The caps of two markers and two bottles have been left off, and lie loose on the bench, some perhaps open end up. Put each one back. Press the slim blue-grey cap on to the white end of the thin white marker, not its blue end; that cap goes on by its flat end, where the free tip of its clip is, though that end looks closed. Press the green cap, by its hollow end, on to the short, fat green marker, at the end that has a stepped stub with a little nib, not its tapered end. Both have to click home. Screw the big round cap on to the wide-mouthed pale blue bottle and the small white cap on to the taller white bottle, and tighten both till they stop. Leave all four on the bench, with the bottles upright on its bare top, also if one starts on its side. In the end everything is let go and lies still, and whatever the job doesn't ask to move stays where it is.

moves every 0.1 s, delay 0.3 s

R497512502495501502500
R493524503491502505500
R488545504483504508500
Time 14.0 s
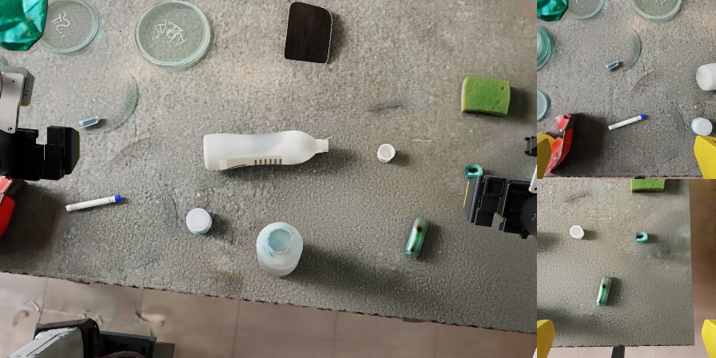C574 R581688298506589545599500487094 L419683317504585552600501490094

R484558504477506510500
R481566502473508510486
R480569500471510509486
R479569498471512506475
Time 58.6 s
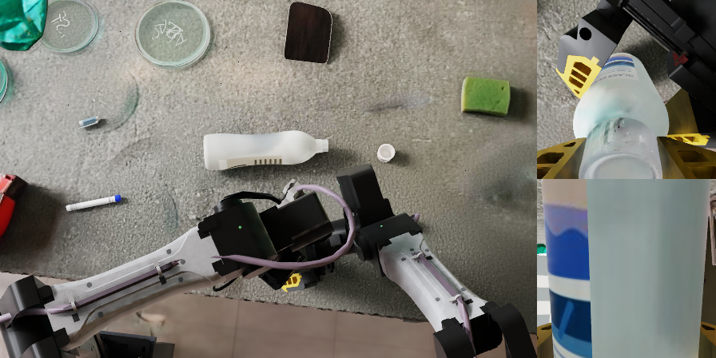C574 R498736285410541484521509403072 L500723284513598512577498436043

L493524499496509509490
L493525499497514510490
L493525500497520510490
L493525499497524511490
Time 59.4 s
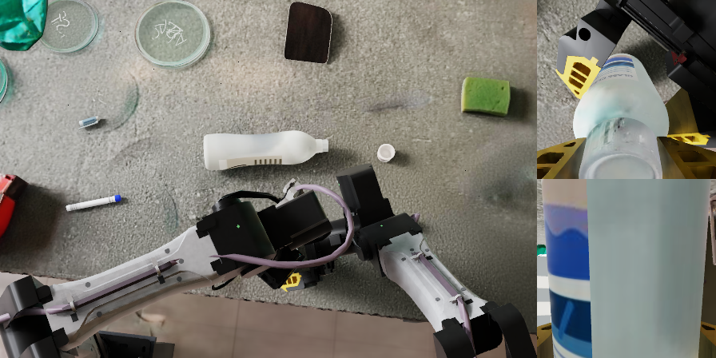C574 R498736285410542484521508403072 L500723284514598512575497434043

L498501500
hold
L499501500500501501522
L499501500500501501522
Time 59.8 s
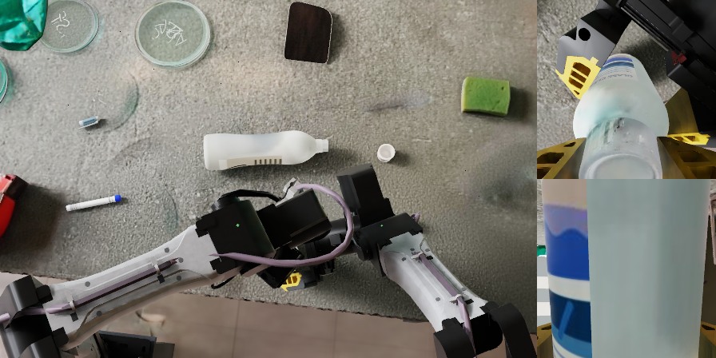C574 R498736286410542485520508402072 L500723284514598511575497434043

L500501500500501501515
R500500500497501499490
R500500500496502499490
R500500500496502499490
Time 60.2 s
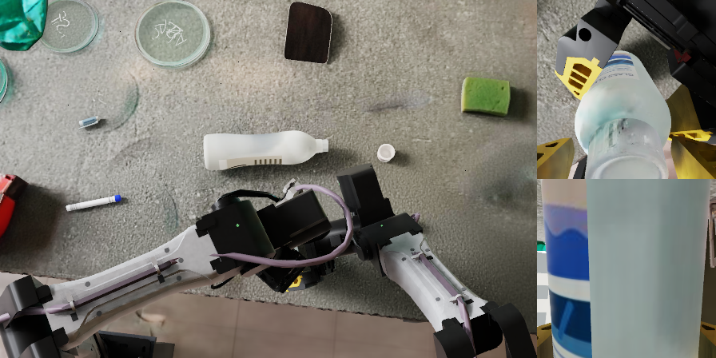C574 R498736285410541484522512403072 L500723284514598511575497433063

R500500500496502499490 L500496501
L500491500
L501481499
L505472499501500497500
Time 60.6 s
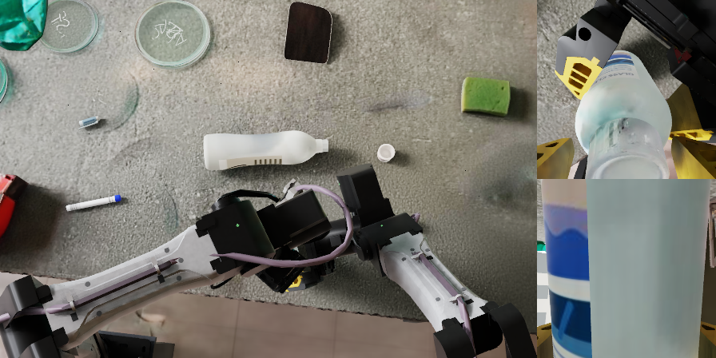C574 R498736285410541484522511403072 L500723284513599511574497433064

R503500504497501502490 L503467497502500496500
R507501507494501505490 L499468493502500496500
R507502508492501508490 L497472492502500496500
R507502511492500510490 L499473493502500495500
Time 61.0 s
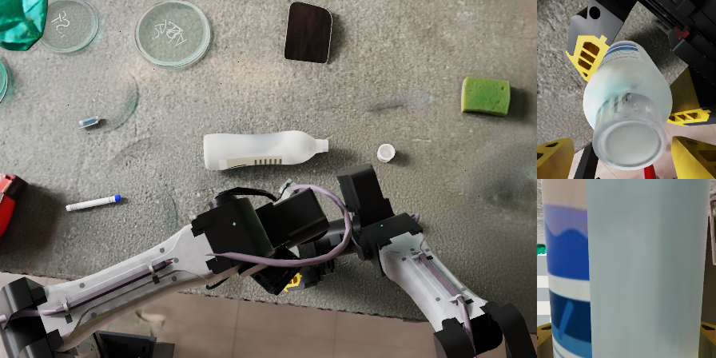C574 R498736285410541484521509403072 L498719283511599509574498433064

R504502509496499507490 L502479497503499495500
R502501506499499504490 L504485499502499495500
R500501505 L504489500502499496500
R500501505 L504489500502498496500
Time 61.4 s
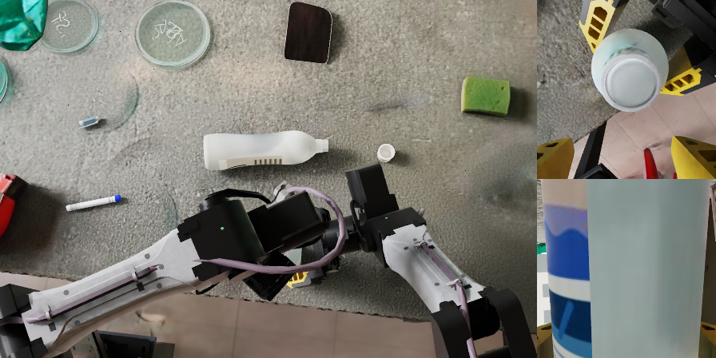C574 R501737287408534482519500402072 L495713280510599509573499432064

R500501505500500502523 L504489500502498496500
R500501505500500502523 L504489500502498496500
R501502504501500501515 L504491500501499496500
R502507503 L502494500
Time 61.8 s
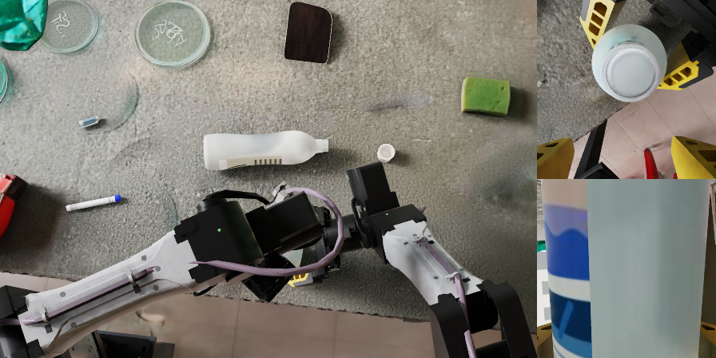C574 R501736287407533481520500402075 L495712280510599509573499432064

R502508502500501497500 L502497500
R502506501500501497500
R502505501500501497500
R501505501
